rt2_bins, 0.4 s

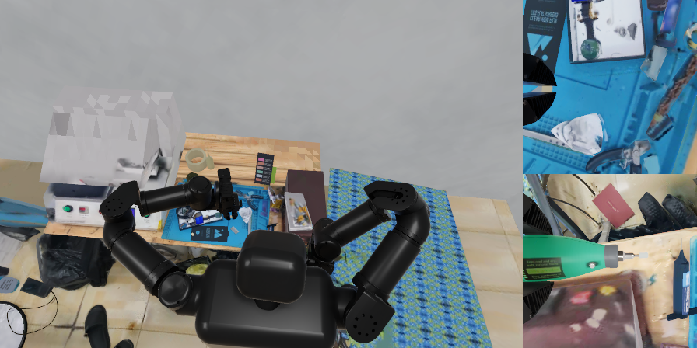R 234 -167 49, 38 -2 -92, 92 -13 38, 48. L 359 161 70, -2 -2 -100, 25 -97 2, 7. Camera -111 25 1190, 52 2 -85, 8 -100 3

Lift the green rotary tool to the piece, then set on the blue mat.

0 126 167 144 133 134 143 249 131 124 148 115 129 90 255
